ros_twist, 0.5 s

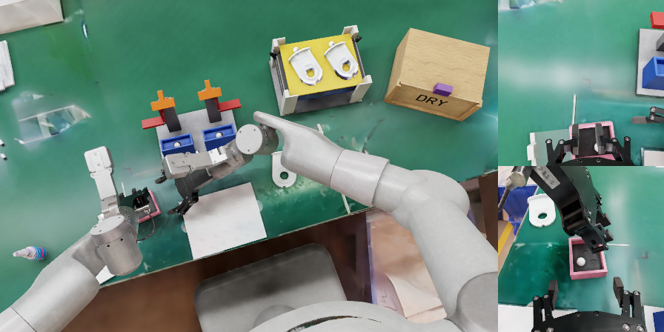R 395 152 49, -7 86 -51, 100 7 -1, 70. L 415 233 72, 51 2 -86, 4 -100 -1, 21. Camera 173 37 1036, 22 -8 -97, -33 -94 0

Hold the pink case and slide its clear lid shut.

right_twist: {linear: {x: 0.003, y: 0.053, z: -0.050}, angular: {x: -0.01, y: 0.01, z: 0.05}}
right_gripper: {position: 0.071}
left_twist: {linear: {x: -0.061, y: 0.096, z: -0.013}, angular: {x: 0.00, y: -0.11, z: 0.10}}
left_gripper: {position: 0.022}
